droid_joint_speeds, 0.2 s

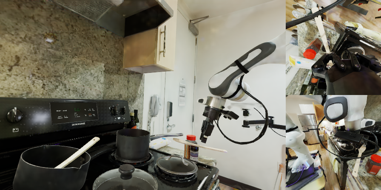R joints -7 -14 -33 -140 8 137 -57, 403 -289 100, 24 8 -97, -23 97 2, 45. Camera 349 513 295, 45 -89 2, -89 -45 5

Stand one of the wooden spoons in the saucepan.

[0.02, 0.22, -0.54, 0.26, 0.34, -0.26, -1.12, 0.48]
